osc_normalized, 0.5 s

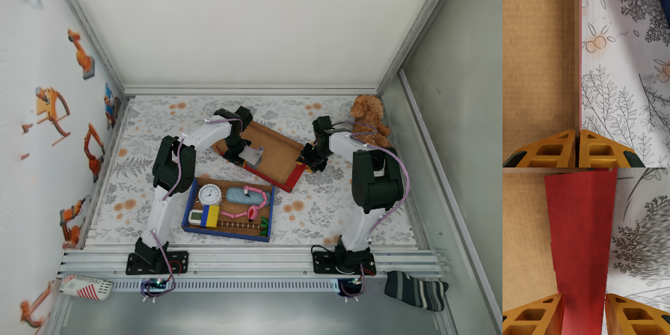R 358 -206 36, 15 29 -94, -49 -81 -33, 27. L 364 29 38, -11 -24 -96, -85 53 -3, 2. Camera -179 -1 946, 50 0 -87, 0 -100 0

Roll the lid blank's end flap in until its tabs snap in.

[0.016, 0.024, -0.063, -0.231, 0.153, -0.005, 0.42, 0.026, 0.029, -0.007, 0.029, 0.013, 0.000, 1.00]
